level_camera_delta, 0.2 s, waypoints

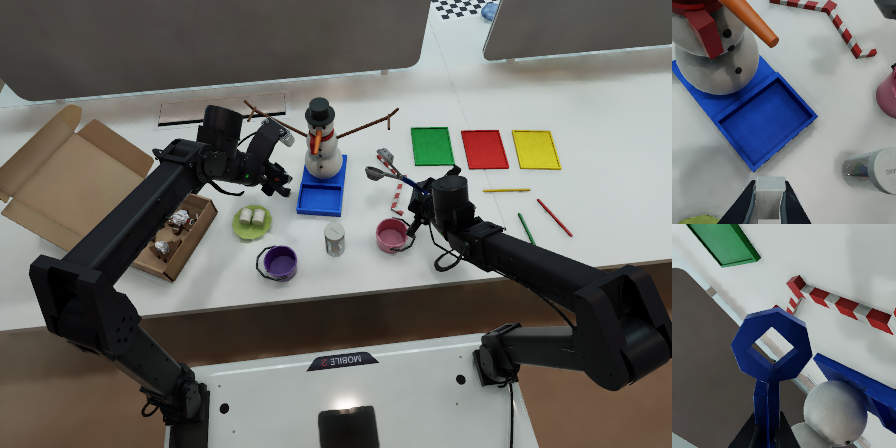R 165 707 491, -19 52 83, -54 65 -53, 11. L -120 637 475, 54 74 40, 69 -11 -72, 14. Camera 824, -2 87 49, 100 2 0

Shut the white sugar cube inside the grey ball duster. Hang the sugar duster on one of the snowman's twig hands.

R470472513526498503489 L525464503511522492486
